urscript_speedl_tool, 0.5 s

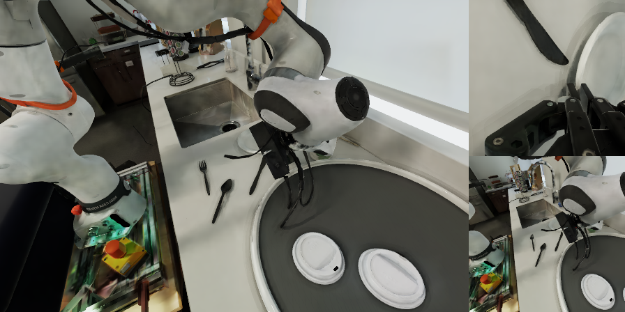R 60 415 468, -28 76 59, -33 -65 68, 8. Camera 435, -10 67 73, 99 15 0

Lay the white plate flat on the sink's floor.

speedl(in_tool([-0.001, 0.005, -0.004, 0.00, -0.01, 0.00]), a=5)
rq_move(254)
